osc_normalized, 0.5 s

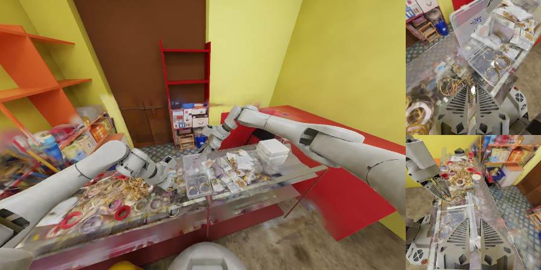R 588 41 175, 2 59 -81, 100 4 6, 31. L 437 179 80, 34 -23 -91, -56 -83 0, 20. Base. Camera 50 26 671, 84 0 -54, -1 -100 0

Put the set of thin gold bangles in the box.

[0.000, 0.000, 0.000, 0.000, 0.000, 0.000, 0.48, 0.268, -0.678, 0.000, -0.006, -0.024, 0.020, 0.87, 0.000, 0.000, -0.001]
